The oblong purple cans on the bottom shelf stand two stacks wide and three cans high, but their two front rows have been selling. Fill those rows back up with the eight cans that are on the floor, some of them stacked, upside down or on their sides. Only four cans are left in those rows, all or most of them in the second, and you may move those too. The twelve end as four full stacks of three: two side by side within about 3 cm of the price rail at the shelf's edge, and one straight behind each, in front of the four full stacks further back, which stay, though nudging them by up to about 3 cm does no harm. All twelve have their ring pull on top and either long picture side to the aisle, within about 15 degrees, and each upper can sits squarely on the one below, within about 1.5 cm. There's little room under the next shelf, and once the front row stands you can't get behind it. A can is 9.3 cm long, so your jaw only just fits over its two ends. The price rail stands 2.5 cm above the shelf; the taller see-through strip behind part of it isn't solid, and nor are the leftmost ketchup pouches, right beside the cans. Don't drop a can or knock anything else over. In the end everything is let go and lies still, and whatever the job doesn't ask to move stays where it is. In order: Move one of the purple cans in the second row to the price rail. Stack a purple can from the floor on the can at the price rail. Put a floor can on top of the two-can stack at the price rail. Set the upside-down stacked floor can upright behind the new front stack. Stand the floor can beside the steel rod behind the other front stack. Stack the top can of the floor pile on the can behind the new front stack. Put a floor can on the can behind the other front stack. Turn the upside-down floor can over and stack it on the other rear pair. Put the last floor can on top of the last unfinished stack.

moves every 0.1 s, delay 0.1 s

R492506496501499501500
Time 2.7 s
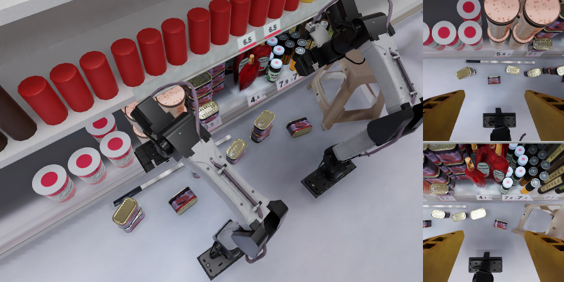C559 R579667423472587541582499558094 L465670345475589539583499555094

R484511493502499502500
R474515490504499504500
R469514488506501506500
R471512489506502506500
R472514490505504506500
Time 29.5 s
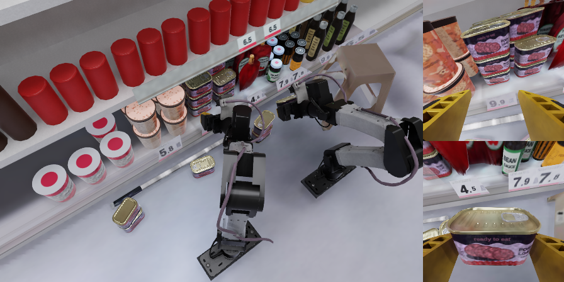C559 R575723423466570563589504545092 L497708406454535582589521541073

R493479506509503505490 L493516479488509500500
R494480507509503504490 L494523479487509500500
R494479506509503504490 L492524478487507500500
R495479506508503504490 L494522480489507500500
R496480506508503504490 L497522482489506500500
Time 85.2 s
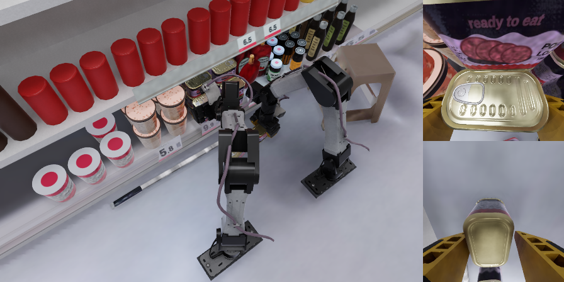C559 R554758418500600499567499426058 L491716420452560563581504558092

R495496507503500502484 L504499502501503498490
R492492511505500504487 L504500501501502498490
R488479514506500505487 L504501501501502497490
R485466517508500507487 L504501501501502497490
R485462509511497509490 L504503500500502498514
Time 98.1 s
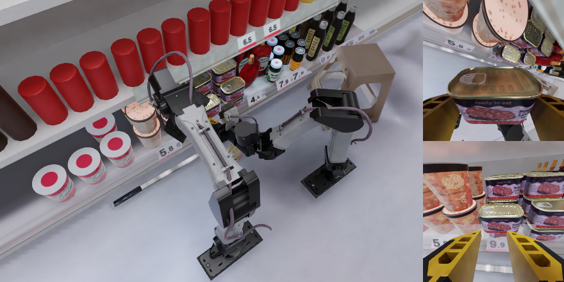C559 R501708400438515577578504562039 L483679377514586548555453569092

R510522509501505490500 L501499501
R510521508501505491500
R510521508501505491500
R508518507501504493500
R506512504501502495500
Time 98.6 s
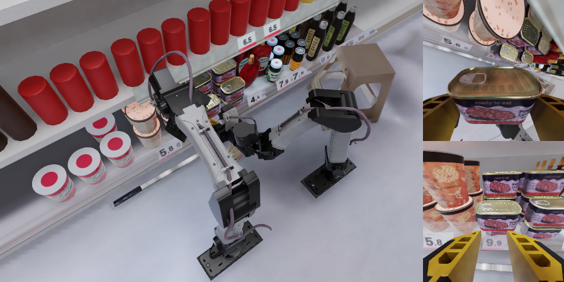C559 R502711401441517579580500560039 L484678377516586549555451568092

R505507502500501497500
R503504500
R503504500
R502503500
R502503500
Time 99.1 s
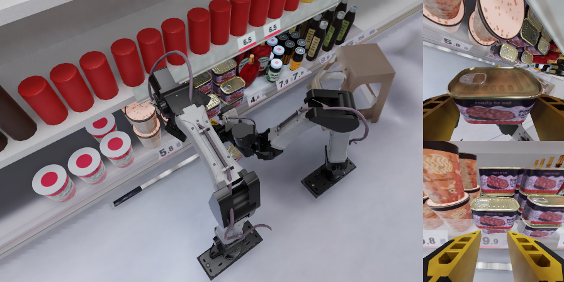C559 R503713402443519580581497558039 L484678377516586549555451568092

R502502499
hold
hold
hold
hold
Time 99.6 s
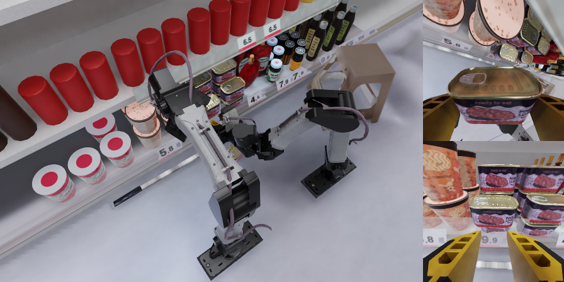C559 R503714402443519580581497558039 L484678377516586549555451568092

R492495504500500503500
R485490508501500506500
R482494512501499506500
R480496513501499505500
R482499510500498503500
R483497508500497502500
R484494507501497503500
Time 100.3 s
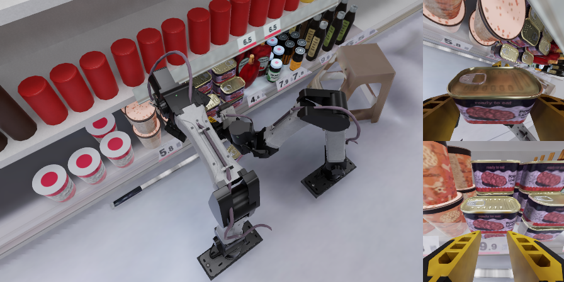C559 R501715407445518581583499556039 L484679377516586549554451568092

R484492507501497503500
R485493506501497503500
R485492506501497503500
R486492506501497503500
R485492506501497503500
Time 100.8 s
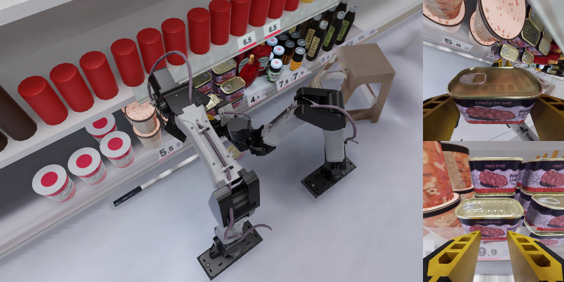C559 R499716409444518581582499557039 L484679377516586549554451568092

R486492507501498503500
R486492507501498503500
R492499504501498500500
R497506502500498497500
R495500498500497499500
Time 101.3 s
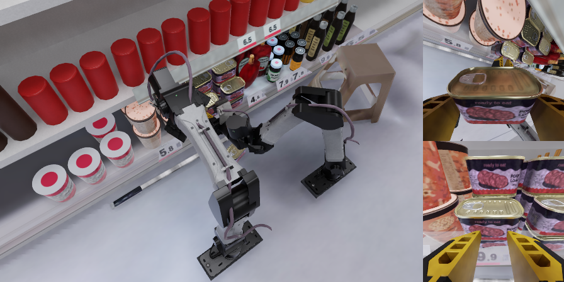C559 R498716411444518581582499557039 L484679377516586549554451568092

R493493495501496501500
R497489487501496503500 L503503500500501500490
R502486480501496504500 L506506501499502499490
R511489473500496502500 L510512502503501503490
R515489468499496502500 L513517504507501506490
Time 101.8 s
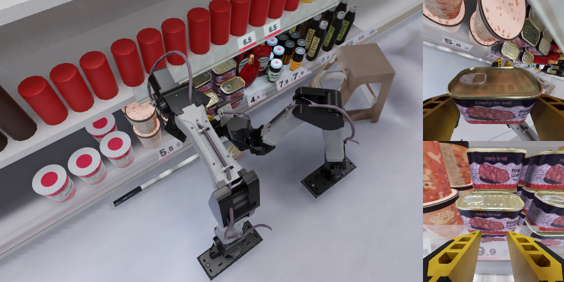C559 R500718409443520580581497559039 L483679378515586550555451568092

R520495469496495501500 L517519500508500509490
R524505471494494499500 L520513496510500510490
R523508474493494500500 L518508496511499511490
R522509474492493500540 L516510496510498511490
R522511474491492500540 L514513498509498511490
